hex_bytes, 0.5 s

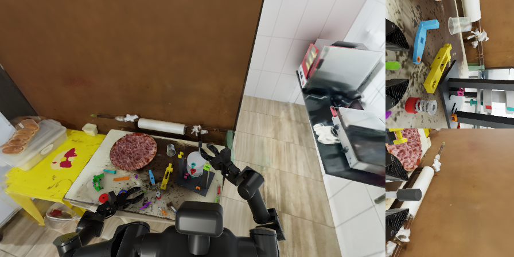R 86 873 654, -55 18 82, 83 1 56, 40. L -321 1165 512, 76 25 60, 62 0 -78, 41. Camera 1207, 1 73 68, 100 -2 0

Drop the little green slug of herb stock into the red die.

8008008008008008009F87B980085B8008008009D2
